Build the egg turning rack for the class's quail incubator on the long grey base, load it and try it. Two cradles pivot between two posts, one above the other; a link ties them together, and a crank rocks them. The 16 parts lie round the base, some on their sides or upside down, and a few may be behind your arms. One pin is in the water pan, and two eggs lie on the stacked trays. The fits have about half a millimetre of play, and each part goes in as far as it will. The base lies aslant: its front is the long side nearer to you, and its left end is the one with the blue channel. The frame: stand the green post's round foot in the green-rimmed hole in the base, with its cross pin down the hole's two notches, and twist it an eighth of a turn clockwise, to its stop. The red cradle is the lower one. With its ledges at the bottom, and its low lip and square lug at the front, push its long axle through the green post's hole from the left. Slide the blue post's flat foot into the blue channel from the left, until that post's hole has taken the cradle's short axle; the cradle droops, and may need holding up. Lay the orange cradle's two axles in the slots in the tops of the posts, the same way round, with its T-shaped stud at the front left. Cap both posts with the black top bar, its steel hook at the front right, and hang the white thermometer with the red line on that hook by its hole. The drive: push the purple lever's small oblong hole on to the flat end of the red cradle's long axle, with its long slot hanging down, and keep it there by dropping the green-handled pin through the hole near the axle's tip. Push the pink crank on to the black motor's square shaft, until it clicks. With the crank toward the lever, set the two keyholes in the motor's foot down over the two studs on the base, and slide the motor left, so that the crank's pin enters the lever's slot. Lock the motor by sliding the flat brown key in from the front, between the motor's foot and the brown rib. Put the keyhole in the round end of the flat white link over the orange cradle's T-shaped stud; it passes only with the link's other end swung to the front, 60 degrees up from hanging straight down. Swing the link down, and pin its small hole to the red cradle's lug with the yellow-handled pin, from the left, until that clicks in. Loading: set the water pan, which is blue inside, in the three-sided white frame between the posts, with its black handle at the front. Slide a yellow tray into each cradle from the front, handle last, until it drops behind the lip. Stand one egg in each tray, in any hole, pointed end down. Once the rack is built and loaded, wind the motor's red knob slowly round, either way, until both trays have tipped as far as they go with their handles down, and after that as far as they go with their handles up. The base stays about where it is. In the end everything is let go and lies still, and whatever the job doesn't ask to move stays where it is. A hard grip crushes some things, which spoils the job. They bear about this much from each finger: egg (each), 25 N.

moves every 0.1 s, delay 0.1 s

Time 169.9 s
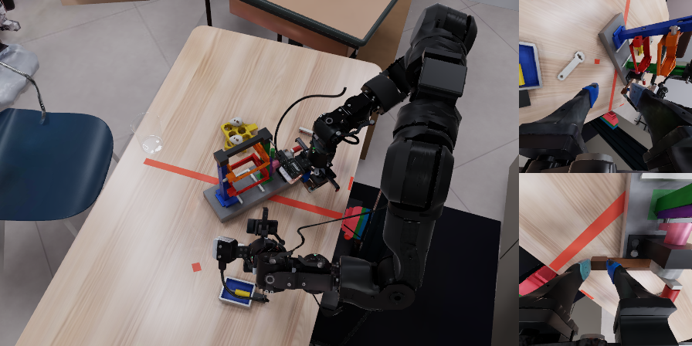C558 R527779420484598490447500585025e579720456 L494757377483568572508429570045e557720335

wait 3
R499500503
R497501505
R496501507
R496500506
R494500509
R493500510
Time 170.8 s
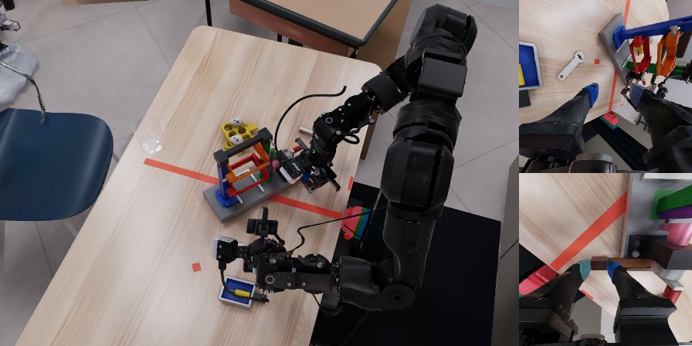C558 R527779420484598489446501584025e579720457 L494757377483568572508429570045e557720335

R494500510
R494500510
R494500510
R494499510
R494500509
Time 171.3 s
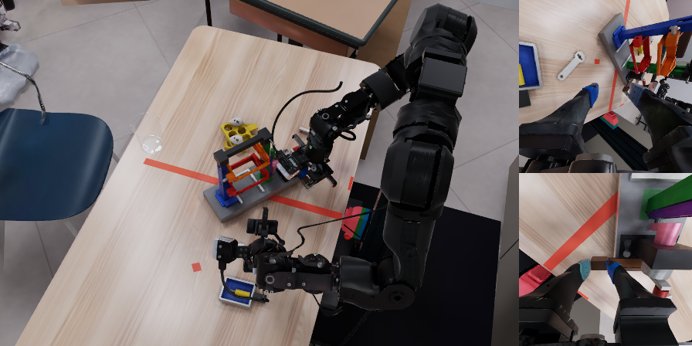C558 R525779423484598489446501584025e578719458 L494757377483568572508429570045e557720335

R493500510
R494500510
R495500508
R497500505
R498500504
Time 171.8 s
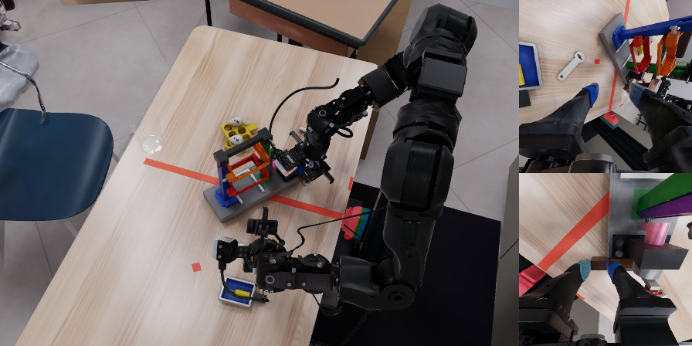C558 R524779425484598489446501584025e577719459 L494757377483568572508429570045e557720335

R498500504
R498500504
R498500503
R498500502
hold
hold
